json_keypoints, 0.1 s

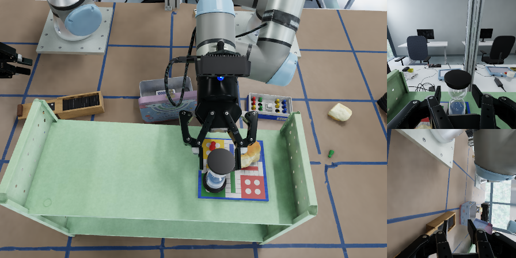R 305 -420 136, -17 85 -50, -10 49 87, 40. L 704 106 351, 97 1 -26, 1 -100 0, 61. Camera 889 38 807, -49 5 -87, 1 100 5
{"right": {"points": [325.5, -521.8, 196.1, 307.9, -434.7, 110.1, 302.1, -405.3, 161.9]}, "left": {"points": [588.6, 104.6, 382.8, 704.8, 65.2, 351.4, 704.1, 146.0, 351.5]}}

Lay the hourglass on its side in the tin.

{"right": {"points": [325.5, -521.9, 196.0, 307.8, -434.8, 110.1, 302.0, -405.4, 161.8]}, "left": {"points": [589.0, 104.7, 382.6, 704.9, 86.3, 351.2, 704.6, 125.2, 351.2]}}
